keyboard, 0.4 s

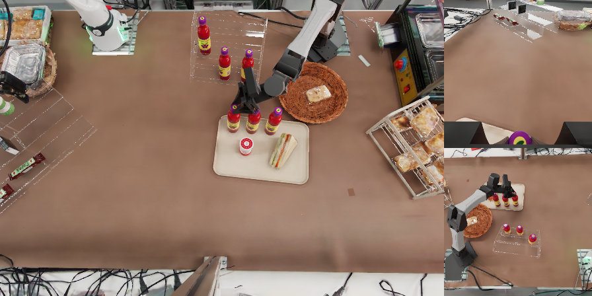R 36 863 451, -90 42 -13, -15 -1 99, 25. Camera 1049, -1 94 33, 100 1 0

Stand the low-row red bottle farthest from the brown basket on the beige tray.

> d2 f3 s1 i1 x25
